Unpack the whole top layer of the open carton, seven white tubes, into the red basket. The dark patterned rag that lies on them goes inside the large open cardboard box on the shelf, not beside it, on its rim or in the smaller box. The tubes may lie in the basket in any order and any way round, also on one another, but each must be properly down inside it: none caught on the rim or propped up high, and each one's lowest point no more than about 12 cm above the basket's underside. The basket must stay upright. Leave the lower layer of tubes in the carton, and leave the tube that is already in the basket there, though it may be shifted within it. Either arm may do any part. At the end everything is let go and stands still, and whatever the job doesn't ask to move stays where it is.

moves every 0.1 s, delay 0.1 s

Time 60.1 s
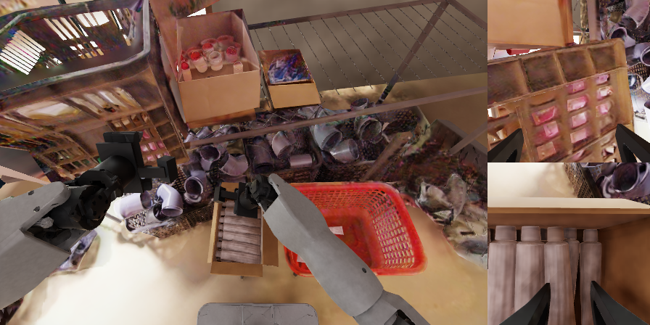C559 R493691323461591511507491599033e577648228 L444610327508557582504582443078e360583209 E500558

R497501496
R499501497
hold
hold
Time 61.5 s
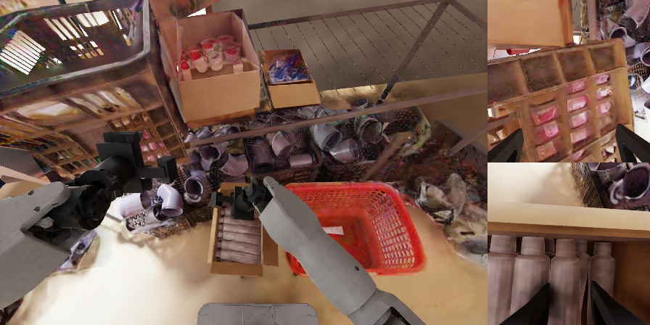C559 R490698322460591508501492600033e574648229 L444610327508557582504582443078e360583209 E500558

R499505502
R501503501
R502502501501500499476
R502502501501500499476
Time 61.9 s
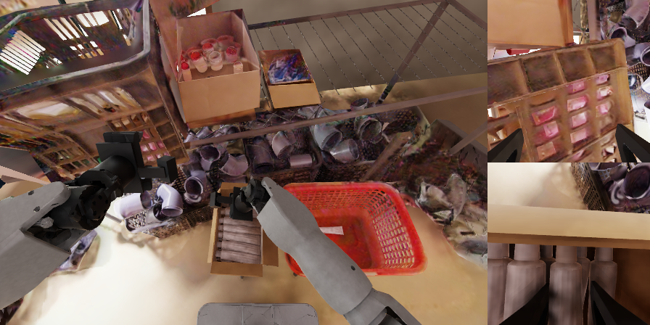C559 R489699322460591508501492600023e572648229 L444610327508557582504582443078e360583209 E500558

R502502501501500499487
R502501502501501499488
R502501502500501499488
R501493501
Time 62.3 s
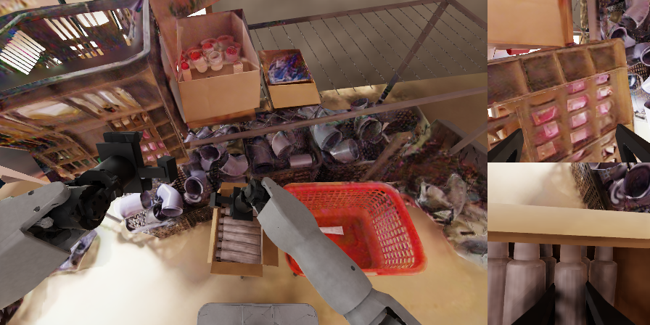C559 R489699322460591508501492600023e573648229 L444610327508557582504582443078e360583209 E500558

R501484501
R502472501
R500463501
R501460504
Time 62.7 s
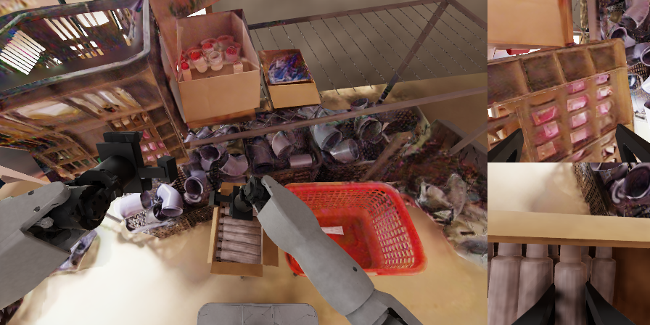C559 R489691321461592507502493600023e574648230 L444610327508557582504582443078e360583209 E500558

R501461505
R501469504e497500504
R501476502e494500501
R500486503
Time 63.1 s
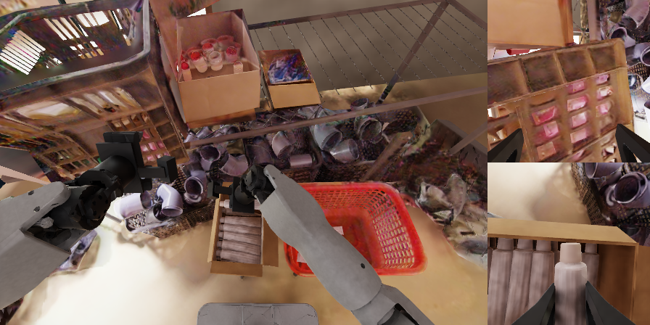C559 R491679323462592509502491600023e575647232 L444610327508557582504582443078e360583209 E500558

R497494498
R498498499
R498499499
R498499499
R498498498
R498498499
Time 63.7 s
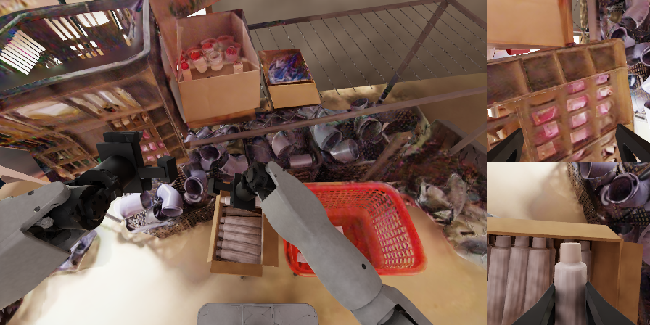C559 R491677323461592509502491600023e574647232 L444610327508557582504582443078e360583209 E500558

hold
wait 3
R511497499
R521493499
R539491499
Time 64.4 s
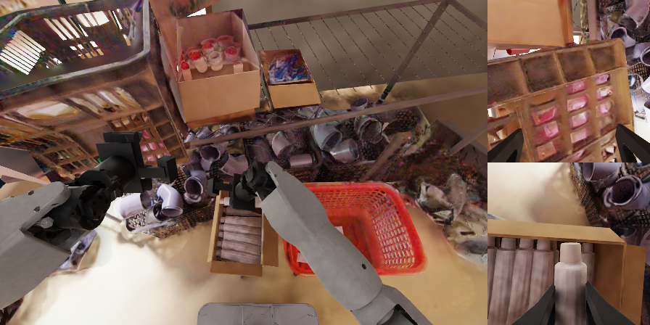C559 R491675322460591507501492600023e577647231 L444610327508557582504582443078e360583209 E500558

R556493501
R566498499498500497490
R570503497497499497490
R571505498497500497490
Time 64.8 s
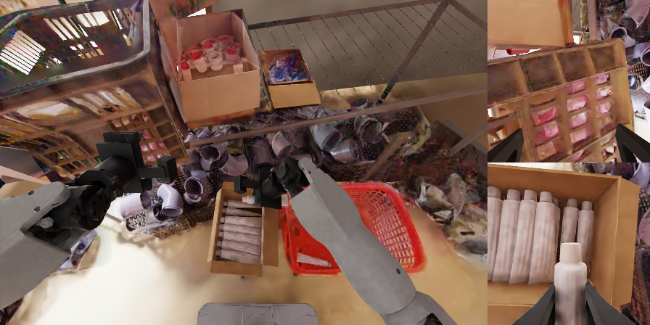C559 R514672322461592505501495600023e591645228 L444610327508557582504582443078e360583209 E500558

R571508498497500496490
R569509496496499497490e557481495
R569508497496500497490e560476496
R578510499496500496490e559474495
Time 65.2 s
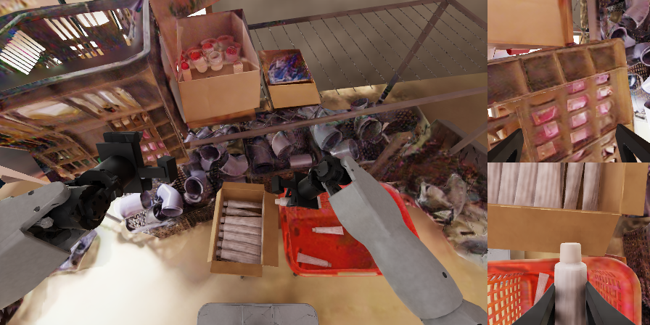C559 R538675320462593499500501600023e609640225 L444610327508557582504582443078e360583209 E500558

R584512501496500495490e555473493
R582521502497501495490e547474492
R573530498496500495490
R559541496495500496490
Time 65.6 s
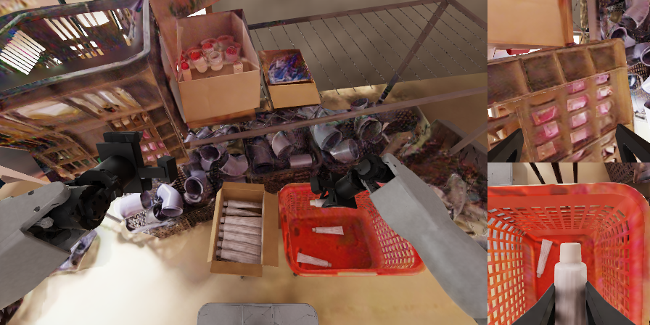C559 R568681321467594496500505600023e625632223 L444610327508557582504582443078e360583209 E500558

R548549496495500496490
R536557498497500497490e504497501
R528561498497500497490e497501505
R518563499497500497490
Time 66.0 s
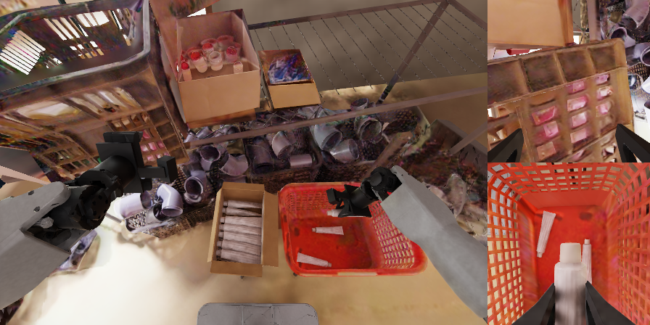C559 R582705317470595488499512599023e626631223 L444610327508557582504582443078e360583209 E500558

R513562505498501497490
R502562507
R497563504499500499490
R499564503498500498490
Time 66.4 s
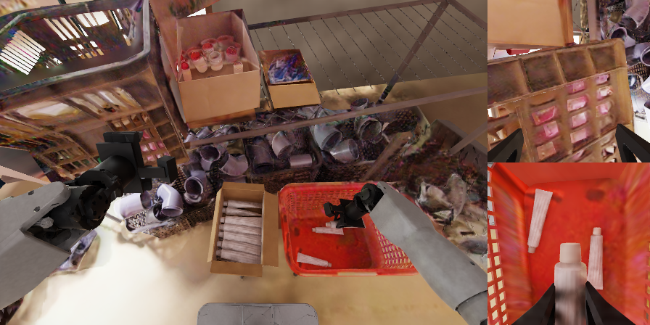C559 R586731318474596486501514599023e618635228 L444610327508557582504582443078e360583209 E500558

R500563504
R500559506499500498490
R500553506
R498530507
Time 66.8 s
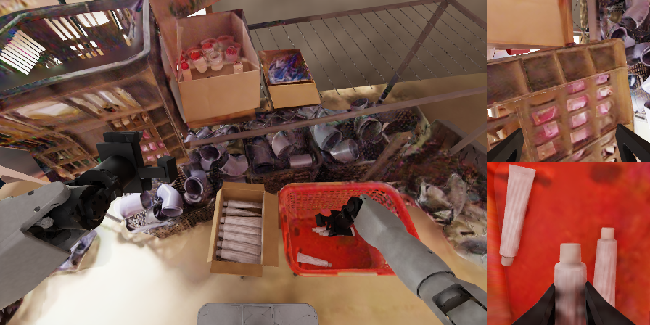C559 R588756317477596483501517599023e605639238 L444610327508557582504582443078e360583209 E500558

R497521507
R499524507500499500490
R504524505
R499517506
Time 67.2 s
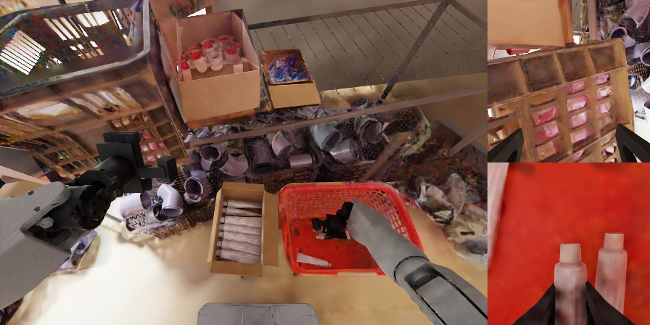C559 R589767316477596482501519598023e595639247 L444610327508557582504582443078e360583209 E500558

R495507507501500500514
R496500507501500500512
R498499505501500500509
R504500501
